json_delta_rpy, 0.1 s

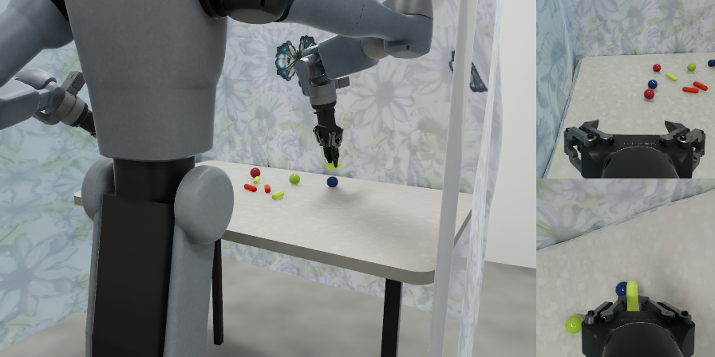R 591 -171 78, 24 -10 -97, -47 -88 -2, 18. L 304 319 134, 78 -24 -57, -28 -96 2, 103. Camera -705 -553 350, 89 40 -23, 41 -91 0

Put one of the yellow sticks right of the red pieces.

{"right": {"position": {"x": 5.0, "y": -13.2, "z": -3.6}, "rotation": {"roll": -0.1, "pitch": 0.3, "yaw": -0.5}, "grip": 0.04}}
